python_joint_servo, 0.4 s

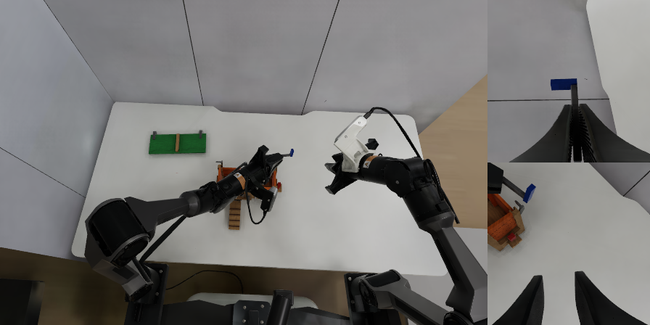R joints 16 67 -61 11 54 -37, 284 -185 295, 46 34 -82, 73 -67 14, 23. L joints -47 99 -46 3 -34 80, 322 -52 228, 63 -73 -26, -30 8 -95, 5. Camera -32 36 968, 42 1 -91, 4 -100 1
right.servo_j([0.283, 1.161, -1.064, 0.197, 0.945, -0.644])
right.gripper.move(0.023)
left.servo_j([-0.814, 1.721, -0.798, 0.046, -0.599, 1.401])
left.gripper.move(0.005)

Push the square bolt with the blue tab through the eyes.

right.servo_j([0.432, 1.252, -1.113, 0.256, 0.914, -0.805])
right.gripper.move(0.024)
left.servo_j([-0.732, 1.548, -0.622, 0.255, -0.644, 1.522])
left.gripper.move(0.000)
